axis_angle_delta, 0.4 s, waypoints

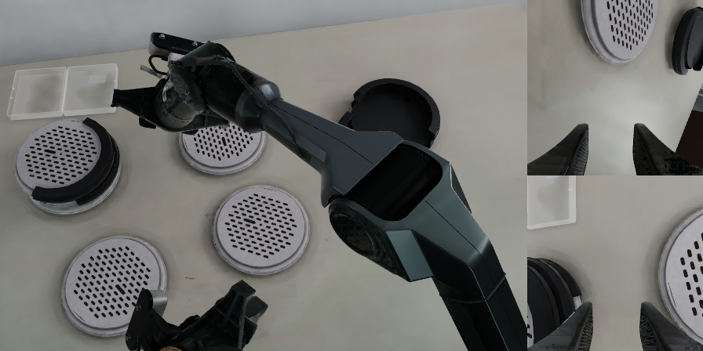R 483 51 101, 41 34 -85, -8 -91 -40, 34. L 165 -36 101, 49 -59 -64, 45 -46 76, 32. Camera 7 -28 709, 50 -8 -86, -16 -99 0

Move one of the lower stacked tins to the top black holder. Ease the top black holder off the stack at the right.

right position: 3.7 -12.7 -0.4; rotation: -0.97 0.06 0.23 8.5; gripper: 3.5
left position: 3.5 0.6 -2.5; rotation: 0.38 0.19 0.90 6.6; gripper: 3.2
